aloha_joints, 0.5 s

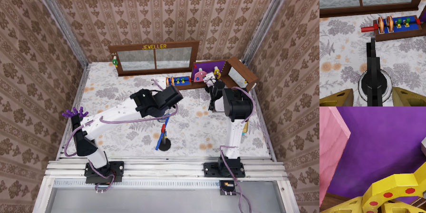R joints 0 125 52 62 2 -29, 540 -301 76, 98 -1 -19, 8 -87 48, 15. L joints -67 96 99 -64 -43 -52, 274 12 282, 76 -1 -65, -1 -100 1, 34. Camera -172 -22 947, 50 4 -86, 2 -100 -4
[-1.166, 1.674, 1.727, -1.121, -0.753, -0.903, 0.37, -0.003, 2.177, 0.914, 1.081, 0.036, -0.503, 0.16]

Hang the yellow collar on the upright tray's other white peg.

[-1.166, 1.674, 1.727, -1.121, -0.753, -0.903, 0.36, 0.000, 2.177, 0.913, 1.070, 0.038, -0.507, 0.32]
